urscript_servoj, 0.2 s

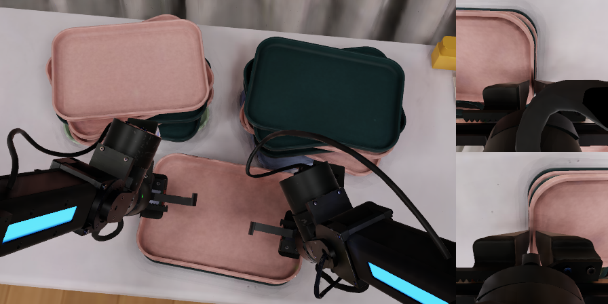R joints 26 94 38 -15 7 36, 279 -129 62, 33 4 -94, 16 98 10, 6. L joints -26 106 48 -6 -1 -16, 344 95 58, 39 -17 -91, 17 98 -11, 6. Camera 0 1 898, 44 -2 -90, 1 -100 3
servoj([0.4465, 1.6491, 0.6700, -0.2690, 0.1220, 0.6237]) # right
rq_move(237) # right
servoj([-0.4470, 1.8564, 0.8448, -0.1131, -0.0214, -0.2751]) # left
rq_move(237) # left

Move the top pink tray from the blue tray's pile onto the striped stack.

servoj([0.4463, 1.6474, 0.6701, -0.2537, 0.1433, 0.6303]) # right
rq_move(255) # right
servoj([-0.4456, 1.8460, 0.8437, -0.0911, -0.0341, -0.2672]) # left
rq_move(255) # left
